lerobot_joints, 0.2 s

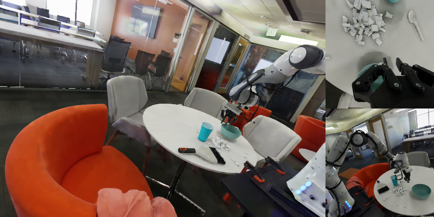R joints -15 44 -5 -106 15 157 42, 617 -226 121, 12 1 -99, 96 25 12, 30. Camera -75 892 558, 75 -56 -37, -48 -83 30
{"j1.pos": -15.1, "j2.pos": 43.6, "j3.pos": -5.2, "j4.pos": -106.4, "j5.pos": 14.6, "j6.pos": 156.6, "j7.pos": 42.5, "grip.pos": 35}

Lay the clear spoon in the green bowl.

{"j1.pos": -11.7, "j2.pos": 53.8, "j3.pos": -3.8, "j4.pos": -89.9, "j5.pos": 7.2, "j6.pos": 148.0, "j7.pos": 34.8, "grip.pos": 34}
